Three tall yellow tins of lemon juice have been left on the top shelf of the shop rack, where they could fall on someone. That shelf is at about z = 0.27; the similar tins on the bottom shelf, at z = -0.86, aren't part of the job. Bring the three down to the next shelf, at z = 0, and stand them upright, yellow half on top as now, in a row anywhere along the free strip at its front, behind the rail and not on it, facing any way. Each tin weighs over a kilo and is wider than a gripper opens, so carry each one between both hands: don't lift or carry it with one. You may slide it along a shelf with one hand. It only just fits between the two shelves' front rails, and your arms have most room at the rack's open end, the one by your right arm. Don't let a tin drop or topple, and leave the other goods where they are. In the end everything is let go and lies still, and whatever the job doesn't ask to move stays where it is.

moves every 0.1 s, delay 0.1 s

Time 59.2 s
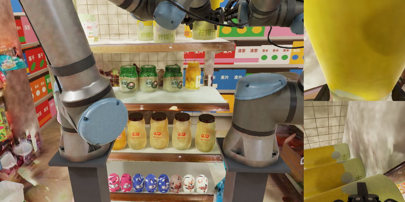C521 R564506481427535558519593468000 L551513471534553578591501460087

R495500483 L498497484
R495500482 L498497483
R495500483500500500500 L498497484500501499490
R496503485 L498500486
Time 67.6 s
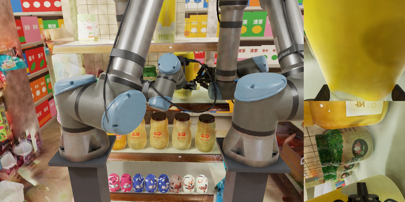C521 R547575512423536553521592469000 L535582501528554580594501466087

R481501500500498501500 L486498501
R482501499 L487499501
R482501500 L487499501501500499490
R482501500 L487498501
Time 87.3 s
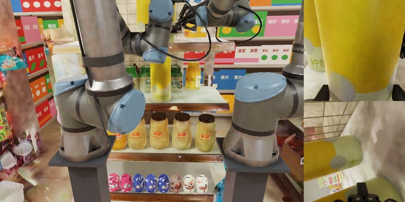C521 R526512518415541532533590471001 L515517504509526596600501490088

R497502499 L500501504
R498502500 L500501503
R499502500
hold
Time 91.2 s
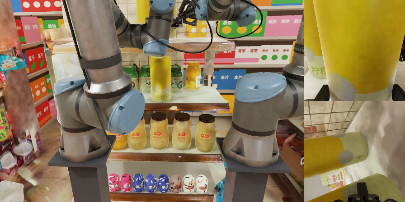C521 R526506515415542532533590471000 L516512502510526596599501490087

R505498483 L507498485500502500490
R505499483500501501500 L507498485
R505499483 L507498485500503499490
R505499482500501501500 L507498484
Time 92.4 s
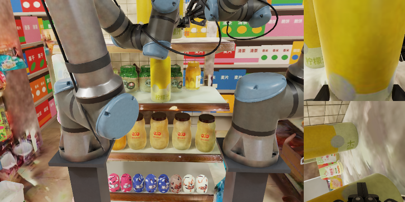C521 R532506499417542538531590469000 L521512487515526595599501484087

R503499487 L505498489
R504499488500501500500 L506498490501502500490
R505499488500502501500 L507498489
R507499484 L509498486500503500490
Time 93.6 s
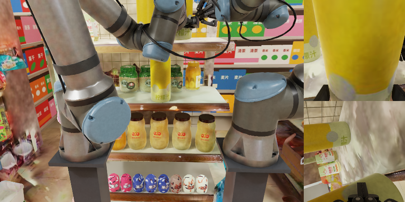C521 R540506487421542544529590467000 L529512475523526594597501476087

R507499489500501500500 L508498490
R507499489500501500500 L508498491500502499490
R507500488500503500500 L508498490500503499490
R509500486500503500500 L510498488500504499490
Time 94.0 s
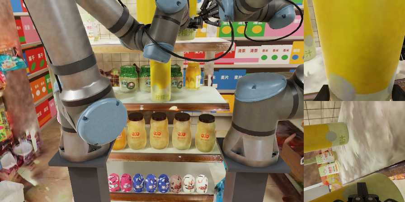C521 R543506483422542546528590466000 L531512472526526593596501473087

R509500486500503500500 L510498488501504499490
R510500486 L510498488500504499490
R510500486500502501500 L510498488500503499490
R509500486500502501500 L510498488500503500490
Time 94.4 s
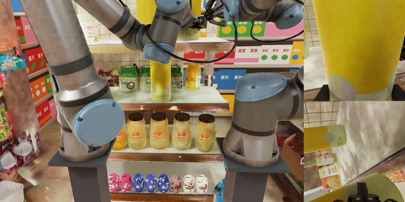C521 R547506478424542549527590465000 L535512467530526592595501469087

R507500489 L508497491
R507502489500502500500 L508500491501502499490
R508505489500502500500 L509503491500502499490
R508509490 L509507492
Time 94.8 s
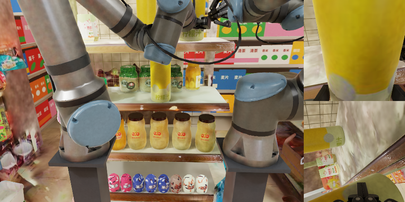C521 R550506474425542552525590464001 L538513464532526591594501467087

R507511492 L508509494500502499490
R505513495 L506512497
R503515497 L505513498
R502516499 L504515499
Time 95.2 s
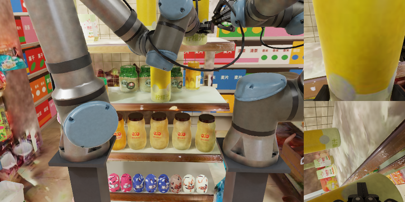C521 R553511472426542552525590464001 L540517463533526591594500465087

R502516499 L504514499
R503516498 L505514498
R503516498 L505514498
R503516498 L505515499
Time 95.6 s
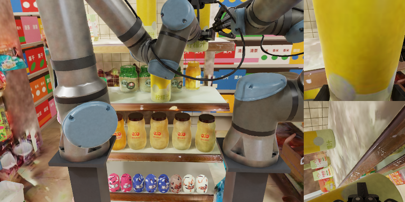C521 R554517472426542552525590464001 L541523462533526591594501465087

R502513499 L504513499
R502513499 L504512499500499500490
R502514499 L504513499
R503516499 L505515499
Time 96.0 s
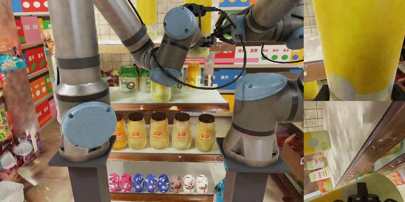C521 R555522472426542552525590464000 L543528462532526591594501466087

R503515499 L505514499
R502515498 L504514499
R502516499 L504515499
R502516499 L504515499
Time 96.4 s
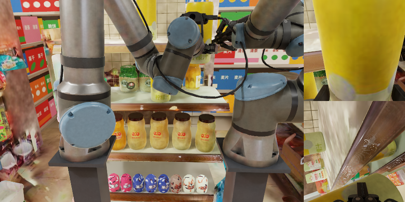C521 R556528472426542552525590464000 L544534462532526591594501466087

R502514499 L504513499
R502513498 L505512499
R502514498 L505513499
R503515498500498500500 L505515499
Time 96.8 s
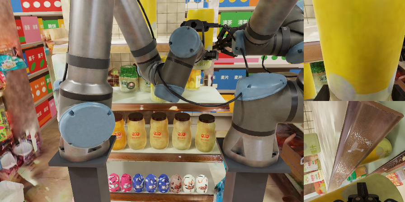C521 R558533472426542552525590464000 L545539462532526591594501466087

R503515499 L505515499
R503515499 L505514499
R502516499 L505514500
R502515499 L505513500500499499490
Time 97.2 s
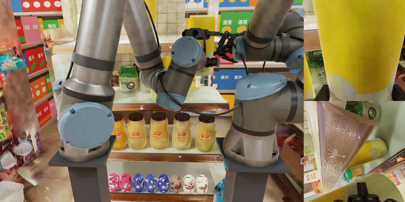C521 R559539472425542551526590464000 L547545462532526591594501466087

R502515499 L505513500
R502514498 L505513499
R503515498 L505514499
R503515498 L505514499
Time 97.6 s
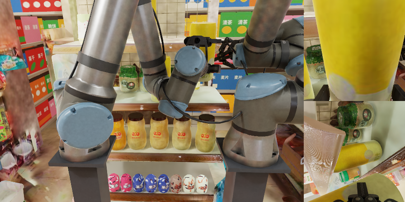C521 R560545472425542551526590464000 L548551462531526591595501467087

R503516499 L505514500
R502516499 L505514500
R502515499 L504513500
R502514498 L505513499
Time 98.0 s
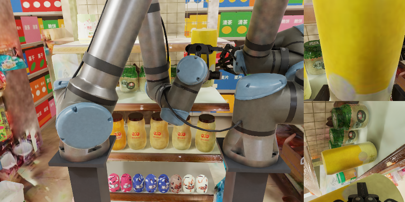C521 R561551472425542551526590464000 L549557462531527591595501467087

R503515498500499501500 L505513499
R503516499 L505514499
R502515499 L505514500
R502515499 L505514500501499499490
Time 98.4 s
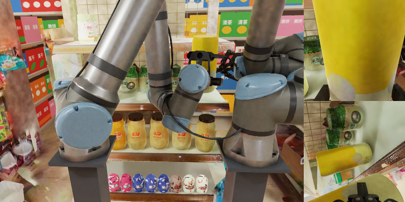C521 R563556472425542551526590464000 L551562462531526591595501467087

R503515499 L505514500
R503515498 L505513499
R503515499500499500500 L505513499
R502515499 L505514499
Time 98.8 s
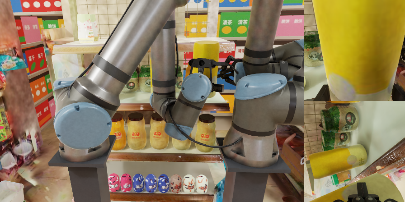C521 R564562472425542551526590465000 L552568461530526592595501468087

R502515499 L505514500
R503515499 L505514500
R503515499500499501500 L505514500
R503516499 L505514500
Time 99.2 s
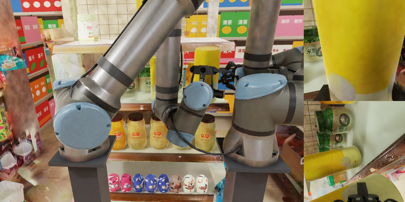C521 R566568472425542550527590465000 L553574461530526592595501468087

R502514499 L505513500
R502513501 L504512502
R501512504 L504511504
R500510508 L503509508500499499490
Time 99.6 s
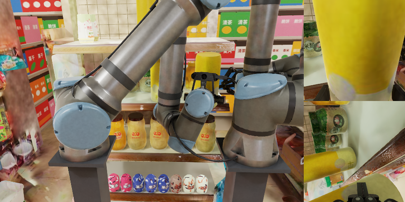C521 R567573472424542550526590465001 L554579462530526592595501468087

R500508511 L502507511
R498504513500499500500 L501503514
R497501515 L500500515
R497499516 L499498516
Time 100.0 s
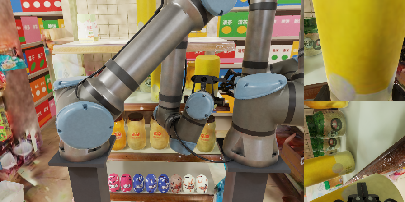C521 R567575477424542550527590465000 L555581467529526592595501469087

R497499516 L499498516
R497500516 L499499516
R497500516 L499499516
R497500516 L499499516
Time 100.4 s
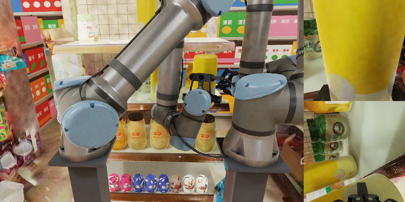C521 R566575483424542550527590465000 L554581473529526592595501469087

R497500513 L500499514
R497500513 L500499514
R497500514500499501500 L500499515
R497499516 L499498516
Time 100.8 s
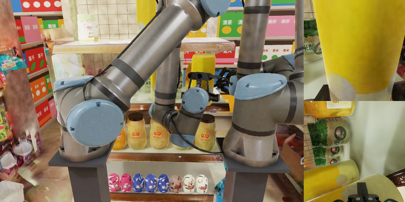C521 R565575488424542550527590465000 L553581478529526592595501469087

R496499516 L499498516
R496499515 L499498516
R497500516 L499498517
R497500515 L499498516
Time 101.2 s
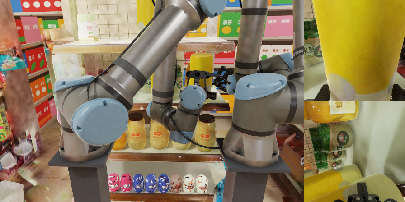C521 R565575494424542549526590465000 L553581484529526592595501469087

R497500514 L500498515
R497500514 L499498514
R497500515 L499498515
R496500515 L499498516
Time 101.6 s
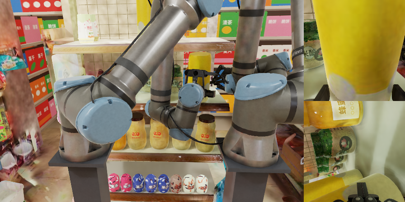C521 R564575500423541549526590465000 L552581489529526592595501469087

R496500516 L499498516500499500490
R496500516499499500500 L499498516
R496500516 L499498516
R497500514 L500497515
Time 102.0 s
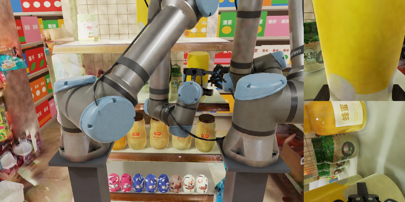C521 R563575506423542548527590465000 L551582495528527592596501471087

R495499513 L498497514
R493500512 L496498513
R489501510500498500500 L492498511
R488502507 L491499508501499499490
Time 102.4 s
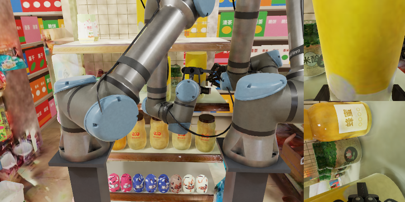C521 R561575510423542549527590465000 L550581500528527592596501471087

R489501504 L493499504
R490501502 L493499502
R490502501500498501500 L493499501
R489503500 L492500501500500499490
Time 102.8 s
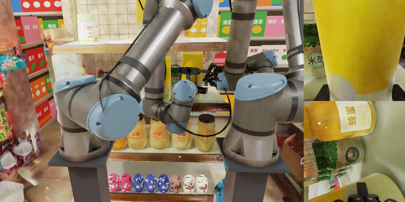C521 R558576512423542547528590465001 L546582501527526593596501472087

R489502500 L493500501
R490501500 L493500501500499499490
R493501500 L496500500
R494503499 L497501500
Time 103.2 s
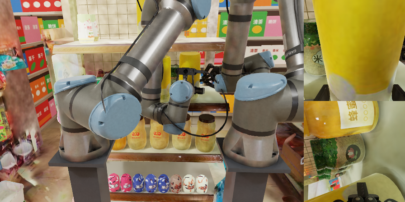C521 R555577512422542547527590466001 L544583502526526593596500473087

R494503499 L498502500
R494504499500498500500 L497502500
R494503499 L498502500
R494503499 L498501500
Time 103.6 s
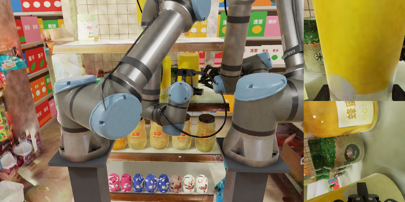C521 R554578512422542546528590466001 L542584502526526593596500473087

R495503499 L498501500501500500490
R496503499 L499501499
R497503499 L500501499
R497502499 L501501500
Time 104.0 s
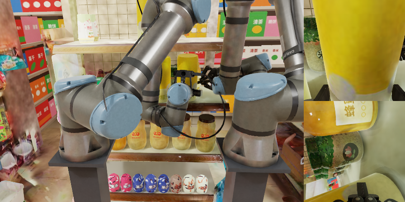C521 R553579512422542546528590466001 L541585502525526593596501473087

R498502499 L501500500
R498502499 L501500500
R498502499 L501501500
R497502500 L501501500
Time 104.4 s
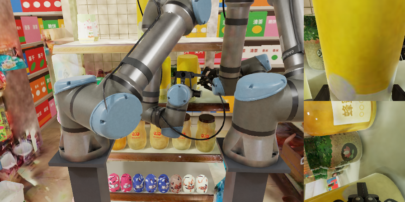C521 R553580512422542546528590466000 L541586502526526593596501473087

R497503500 L501501500
R497503499 L500502500
R497502499 L501502500
R498501499
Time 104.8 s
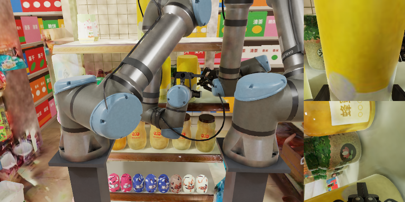C521 R553581513422542546528590466000 L541586502526525593596500473087

R499501500 L501502500
R500500500
hold
hold
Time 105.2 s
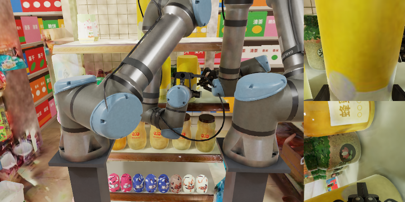C521 R553581513422542546528590466000 L541586502526525593596500473087

hold
hold
hold
R504498501 L500503499499500500514
R508496502 L500504497
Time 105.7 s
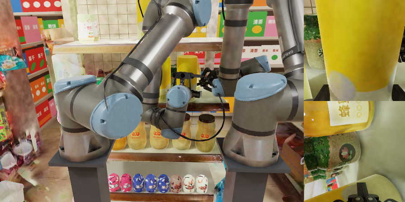C521 R553581513421542545528590466000 L541586502526525593596500473087

R517486502 L498495490
R522478500 L496485484
R518481494 L496480483501498500500
R510491489501499499500 L498484486501497499500
